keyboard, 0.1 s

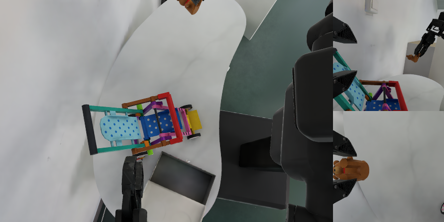R 113 668 576, -40 92 -5, -66 -32 -68, 42. L -81 568 7, -3 25 97, 14 96 -24, 52. Camera 963, 0 97 24, 100 0 0

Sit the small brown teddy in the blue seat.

R> a2 r7 s9 q1 j1 x42 L> d3 f1 s1 k1 e1 j1
